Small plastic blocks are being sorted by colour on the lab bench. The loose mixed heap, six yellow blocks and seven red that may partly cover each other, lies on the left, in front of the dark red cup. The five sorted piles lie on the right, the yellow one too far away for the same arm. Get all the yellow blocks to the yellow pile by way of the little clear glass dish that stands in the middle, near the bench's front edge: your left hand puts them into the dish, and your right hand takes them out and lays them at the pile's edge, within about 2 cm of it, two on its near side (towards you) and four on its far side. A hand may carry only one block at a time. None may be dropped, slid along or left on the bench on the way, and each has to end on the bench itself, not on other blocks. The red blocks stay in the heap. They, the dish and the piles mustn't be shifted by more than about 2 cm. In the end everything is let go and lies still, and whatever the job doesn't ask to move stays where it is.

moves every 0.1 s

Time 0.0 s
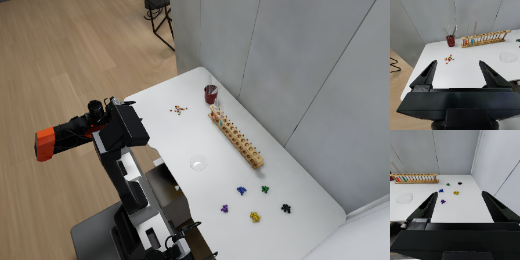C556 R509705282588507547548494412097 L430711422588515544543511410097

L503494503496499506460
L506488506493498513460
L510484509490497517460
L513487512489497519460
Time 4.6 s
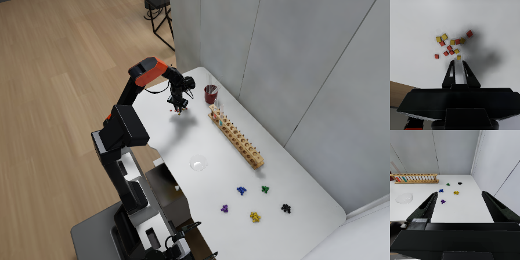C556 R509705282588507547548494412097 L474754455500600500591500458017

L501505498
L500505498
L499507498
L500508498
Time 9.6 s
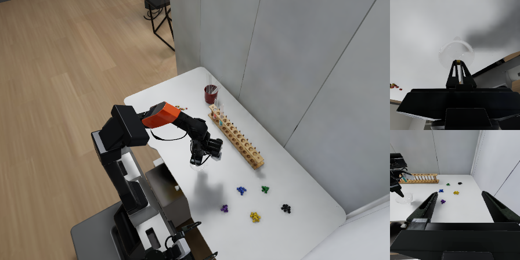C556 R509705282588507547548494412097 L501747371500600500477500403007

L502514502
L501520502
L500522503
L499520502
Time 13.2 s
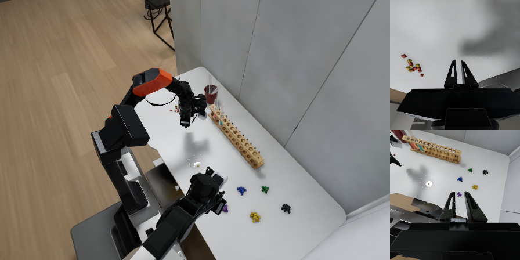C556 R520690319549569554577494437020 L485748428499600500497500400012

R507513550487491511500 L479502572501490499500
R504520551486491511500 L479503572501490499500
R502523551486491511500 L479504571500490499500
R498528549486491510500 L480506566500490500500
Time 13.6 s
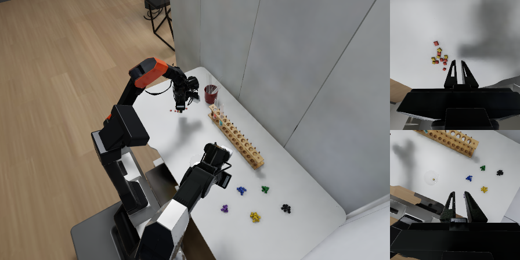C556 R521698338532584544585495447020 L477749454500600501507501400012

R495531548487491509500 L481508561500490501500
R491535545487491508500 L486513542499493501500
R489537542487491508500 L491517527499497500500
R486540538487492508500 L495513512
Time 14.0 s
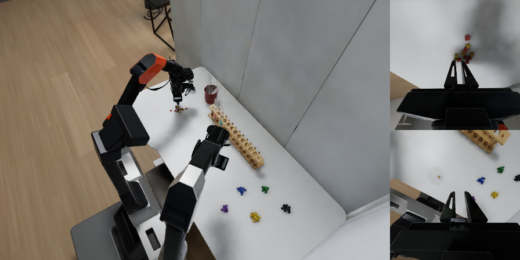C556 R518711354518593531591497458020 L473753469500600500514500401012

R484541536488492507500 L498506504
R481544532487492506500
R479545529487493506500
R478545524488493505500
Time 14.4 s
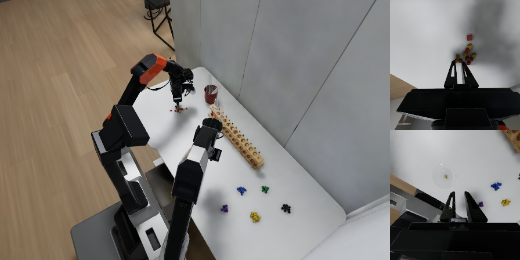C556 R512725364509598518594498466020 L472754469499600500514500401012

R478544521489493505500
R478542516490494504500
R478540513490494503500
R483530507492495503500
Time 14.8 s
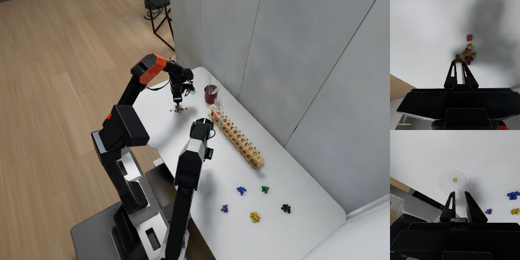C556 R504741371502600504597499475020 L472754469499600500514500401012

R488521505495497502500
R495509503
R498502502
hold
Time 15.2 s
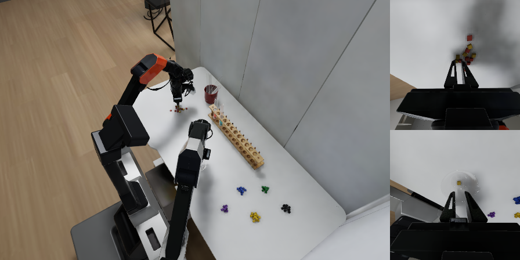C556 R502746372501600500597499477020 L472754469499600500513500401012

hold
hold
R499501500 L500503500
R499503500 L500506500
R500505500 L500508500
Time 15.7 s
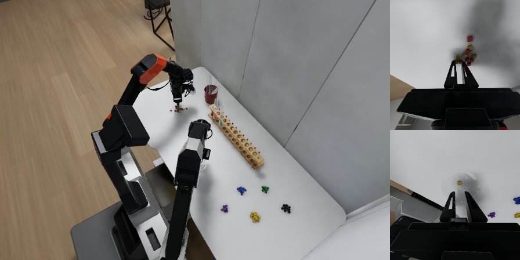C556 R501746372501600500597499477020 L473754469500600500513500401012

R500506499 L499508500
R500507499 L499509500
R501507499 L499510500
R501506500 L499509500
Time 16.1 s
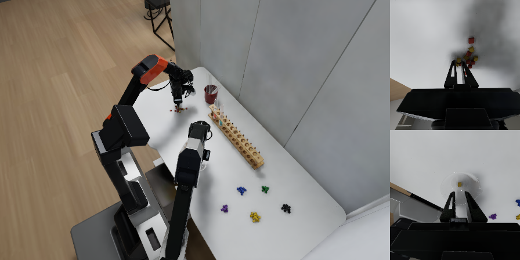C556 R501749372501600500597499477020 L473757469500600501513501401012

R501507500 L499507499
R501508499 L499505499
R501507499 L500504499
R501507499 L500503500
